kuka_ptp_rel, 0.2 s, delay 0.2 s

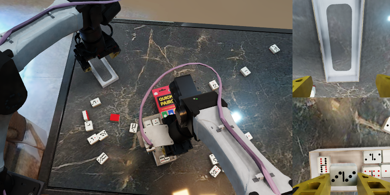R joints 32 104 69 -57 -22 -92, 231 -95 67, -23 31 -93, 84 55 -2, 29. L joints -18 135 119 -75 0 -67, 431 167 70, -1 0 -100, 76 -65 -1, 73. Camera 96 -82 729, 36 10 -93, 28 -96 0

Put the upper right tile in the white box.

R: PTP_REL {A1 0.52, A2 0.87, A3 -1.19, A4 2.10, A5 0.02, A6 0.39}
R: GRIP(24.9)
L: PTP_REL {A1 0.07, A2 0.09, A3 -2.47, A4 2.68, A5 0.00, A6 0.06}
L: GRIP(74.7)
